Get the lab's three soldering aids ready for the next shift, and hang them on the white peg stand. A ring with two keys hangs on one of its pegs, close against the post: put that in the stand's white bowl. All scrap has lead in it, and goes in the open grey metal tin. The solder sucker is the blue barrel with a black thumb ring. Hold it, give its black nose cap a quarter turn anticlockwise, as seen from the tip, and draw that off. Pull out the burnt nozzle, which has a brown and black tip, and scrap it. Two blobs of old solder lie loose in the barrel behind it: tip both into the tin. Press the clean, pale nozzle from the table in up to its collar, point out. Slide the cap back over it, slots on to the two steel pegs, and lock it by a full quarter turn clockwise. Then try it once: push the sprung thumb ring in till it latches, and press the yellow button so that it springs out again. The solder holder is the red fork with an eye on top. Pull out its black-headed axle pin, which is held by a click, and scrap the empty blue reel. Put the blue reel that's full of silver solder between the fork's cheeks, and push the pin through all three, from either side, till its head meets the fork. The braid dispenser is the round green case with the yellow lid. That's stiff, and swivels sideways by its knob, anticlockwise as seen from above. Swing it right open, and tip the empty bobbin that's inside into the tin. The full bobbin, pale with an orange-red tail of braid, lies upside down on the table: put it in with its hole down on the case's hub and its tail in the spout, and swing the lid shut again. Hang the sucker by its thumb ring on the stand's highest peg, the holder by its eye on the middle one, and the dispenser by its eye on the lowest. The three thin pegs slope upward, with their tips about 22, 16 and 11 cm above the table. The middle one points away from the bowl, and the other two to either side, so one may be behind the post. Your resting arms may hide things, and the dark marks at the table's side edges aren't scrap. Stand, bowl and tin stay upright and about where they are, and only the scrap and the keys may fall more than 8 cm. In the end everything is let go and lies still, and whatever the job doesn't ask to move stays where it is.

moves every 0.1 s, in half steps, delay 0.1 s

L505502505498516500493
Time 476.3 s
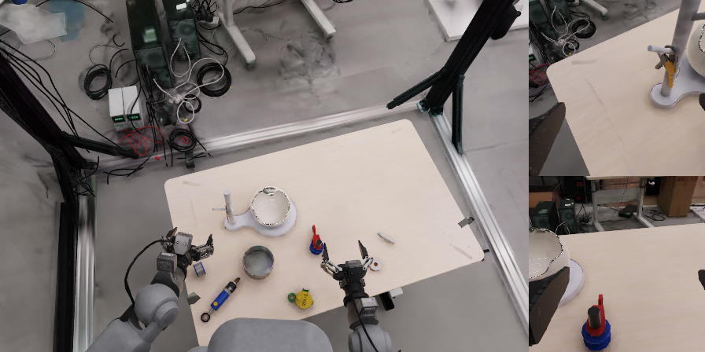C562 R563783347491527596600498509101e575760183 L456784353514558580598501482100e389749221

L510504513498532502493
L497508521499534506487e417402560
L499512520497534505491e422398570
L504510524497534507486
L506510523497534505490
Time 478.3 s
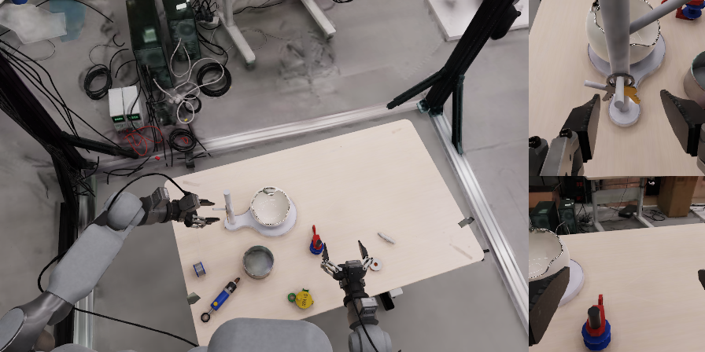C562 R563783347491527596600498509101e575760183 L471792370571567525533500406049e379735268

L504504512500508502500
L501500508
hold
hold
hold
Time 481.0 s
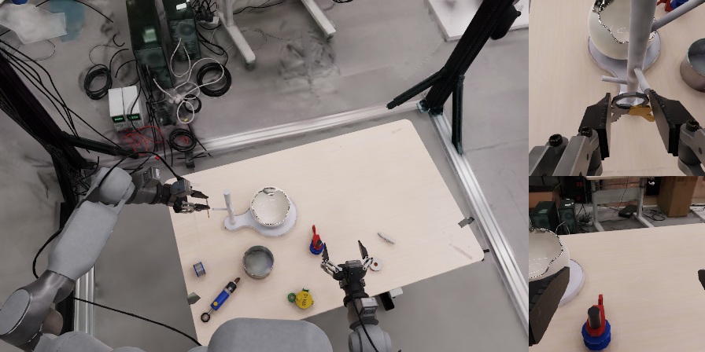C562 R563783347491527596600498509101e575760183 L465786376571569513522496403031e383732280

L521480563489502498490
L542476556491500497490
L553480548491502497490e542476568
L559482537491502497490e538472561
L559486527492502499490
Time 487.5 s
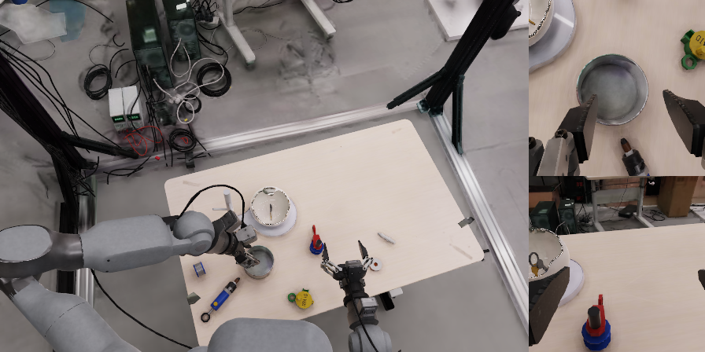C562 R563783347491527596600498509101e575760183 L498798334542590508550484415053e387692301

L481522459501492506500e500478498
L476522463501492506500
L464530467503486508500
L458540444500484510500e492502489
L479524461499490506500e503488504
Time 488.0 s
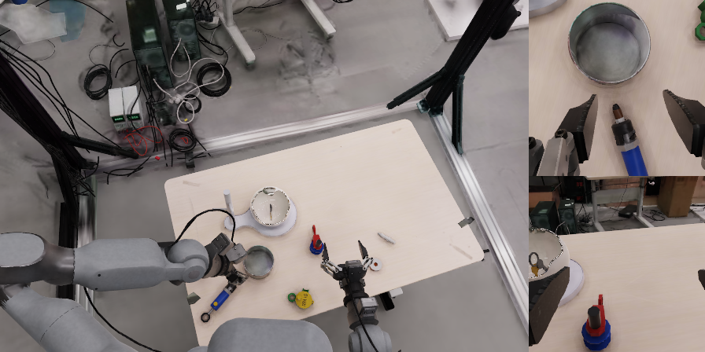C562 R563783347491527596600498509101e575760183 L490804325535592515561490421053e384691298

L478524465501492506500
L465532469505486507500
L460540452499484508500
L476528463499490504500
L481522473501492504500
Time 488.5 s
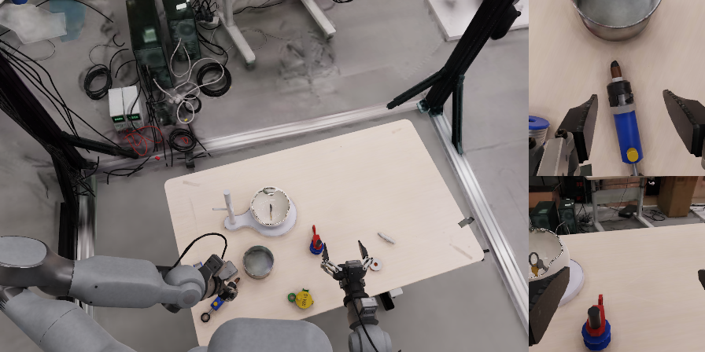C562 R563783347491527596600498509101e575760183 L482812316527594520570495429053e383694296

L478522477501490504500e503508504
L482522475499492504500e503508504
L483518483501494504500
L491514485500494502500
L491514485
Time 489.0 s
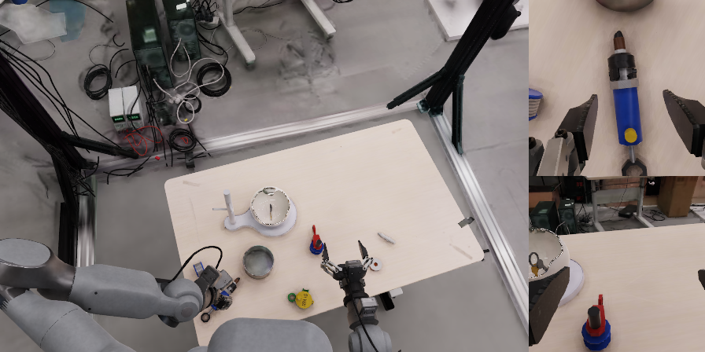C562 R563783347491527596600498509101e575760183 L477816312522595523575499434053e383696296

L492512487500496502500
L490510489
L494510489498496500500
L492510491500496502500
L495506495
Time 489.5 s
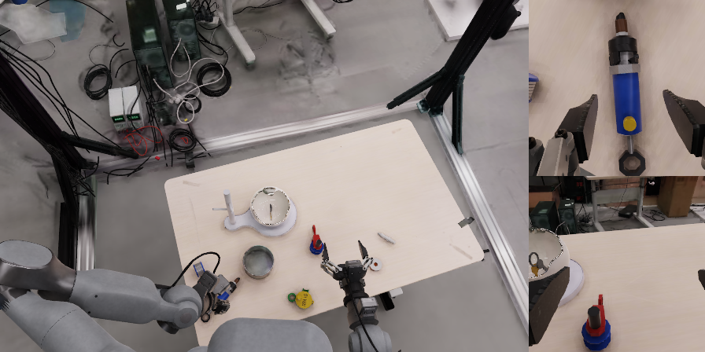C562 R563783347491527596600498509101e575760183 L475819310520595524577500437053e382698296

L501504494
hold
hold
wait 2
R480502491499486492495 L503516504
R461506482497472484495 L505532507500500498500
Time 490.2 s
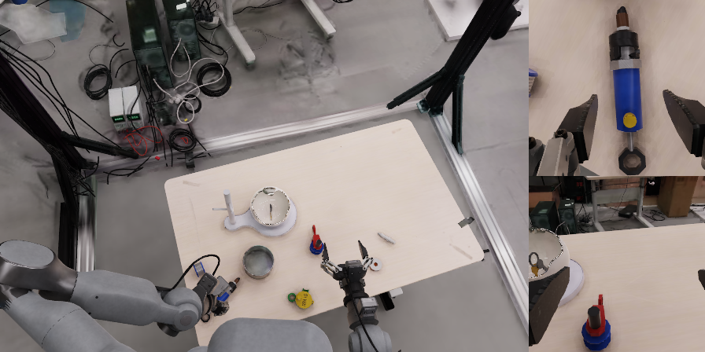C562 R562783347490527596599498511101e577759183 L475820309519595524577501437053e383699296

R456506477499468480491 L504540512
R456506477499470480494e572472506 L504540512
R454506477499470480491e573474512 L504530510
R450506478499468480493 L503522508
R452506478497468480491 L503512506500498500460
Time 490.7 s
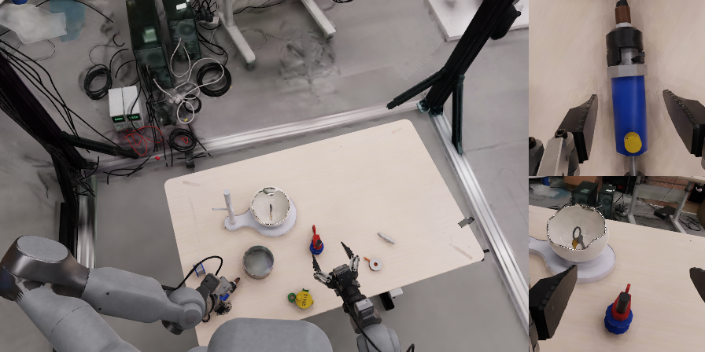C562 R551785341469532589591481538089e594754185 L476828311520595524577500437053e386703300

R452506478497468480494 L503504504500500500460
R452502480499468480491 L501500504500500500460
R452502480499468480493 L498500502500500500475e495506493
R452502480499466480491 L498500502500500500475e495506493
R452502480499466480494 L500502502500500500475
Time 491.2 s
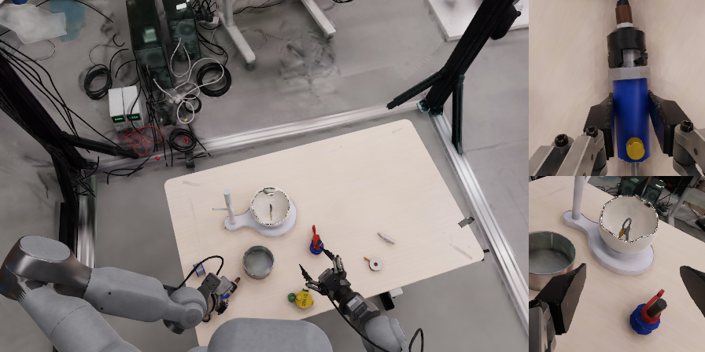C562 R538787335451542576571468563077e608749193 L476829311520595524578500437026e387704300

R454502481499468480491
R452502480499468482493
R450502480501468482490 L498474502
R452504482499468480493 L498450502502502498490
R452502480499468480491 L507448505506512487490
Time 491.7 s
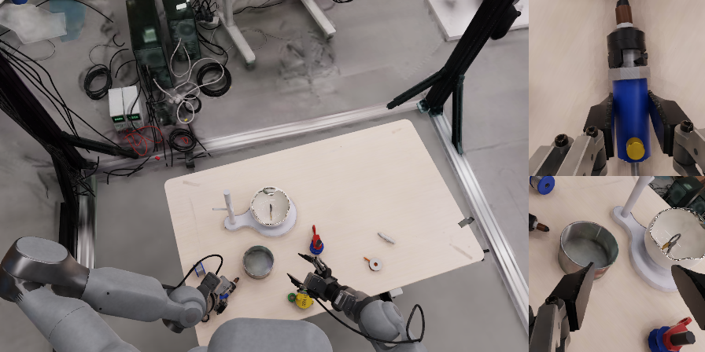C562 R526789329439554559542459581064e620747208 L476826312520595524577500437026e385703298

R453498483501468482494 L508464501509520480490
R450500480499468482493 L498482498509522480490
R452502482499468480500 L502486498508526476490
R452502482501468482500 L497488507508526476490e462488429
R453500483501468482500 L493490509511524478490e469494436
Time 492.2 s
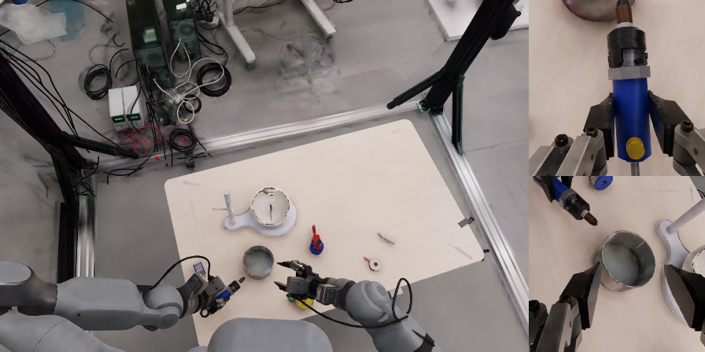C562 R514791323436566539509456590055e624750228 L479819311543587523561491421026e375696284

R453504483499468482500 L498488511513524478490
R451502486499468482500 L499488508511524478490
R473500494500482488500 L498488512511524478490
R490496504 L498488514513526478490
L500488514513526478490
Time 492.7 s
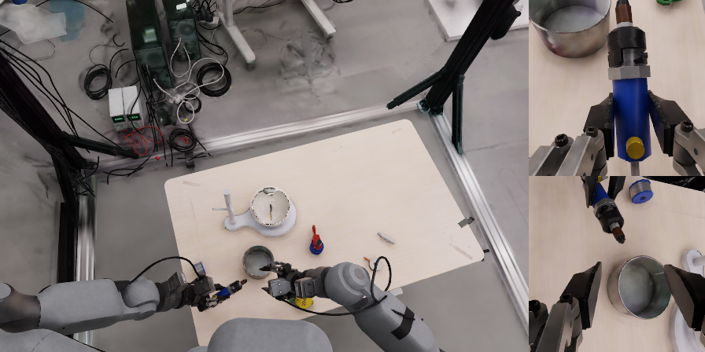C562 R505792319438575524483458589054e620755246 L481814312567572518536489408026e371695275

Re491510493 L502488512511526478490
Re490510491 L506488511513526478490
L507488515513526478490
L511490516513528480490
L513490520515528479490e520530537
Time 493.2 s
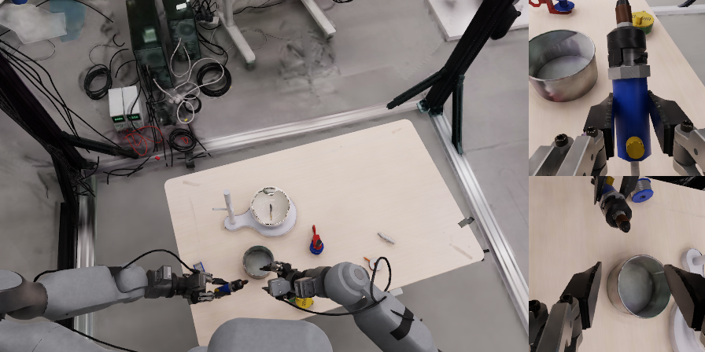C562 R505792319439575524483458589054e620756246 L483809315584554505510494401026e374697281

L520490523515528481490e522536537
L525492526515528481490
L529498528513522490490
Re490510491 L522512525508512499490
Re490512491 L521510515506510499490e509530507
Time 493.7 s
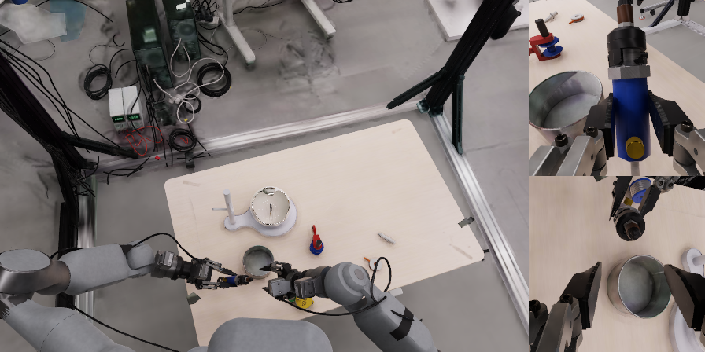C562 R505792319439575524482458589054e619756246 L490808321590542490486507401026e381705292

L516508510504508499490e501534496
L514504514504504497490
L512504510504504499490
L513504508504506499490
L513504508504506499490e504522497
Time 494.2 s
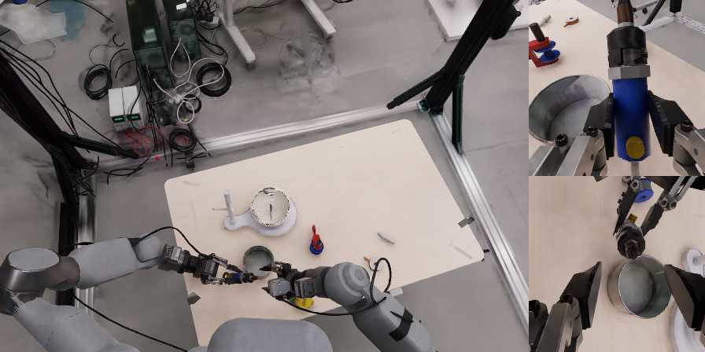C562 R505792319438575524483458589054e618757245 L493809322590542486480510402026e383709294

L511504508e501526492
Re493508493 L507500507
Re493508493
hold
hold
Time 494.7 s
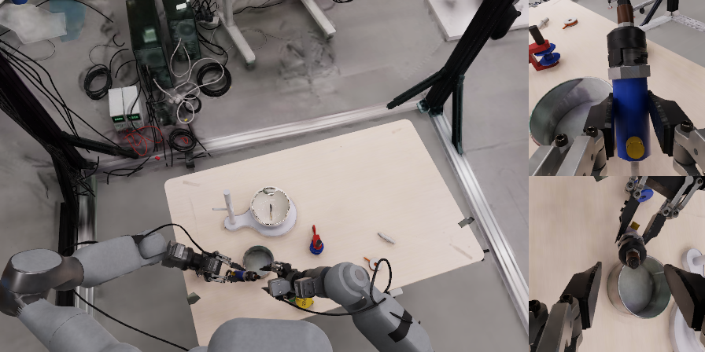C562 R505792319438575524483458589054e617759245 L495810324590542485478511403026e383712294

hold
R489512508500498502500
R478526514500496502500
R472534515
R472534515
R477526510
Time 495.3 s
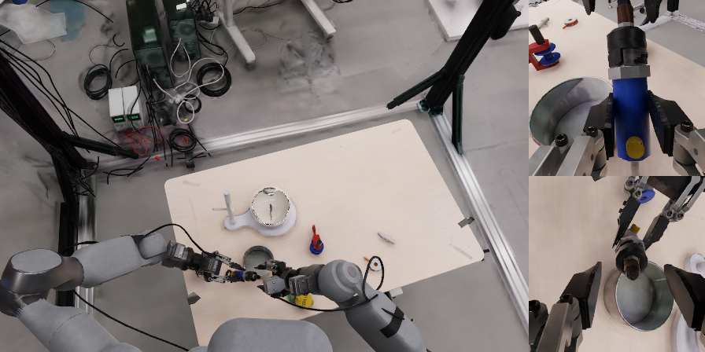C562 R500797321437575523481457589054e614761246 L494810324590542485478511403026e383712294

R483520507
R490510504502500502460
R496502501502500502460e493506493
R502502498500500500460
R500500500500500500472
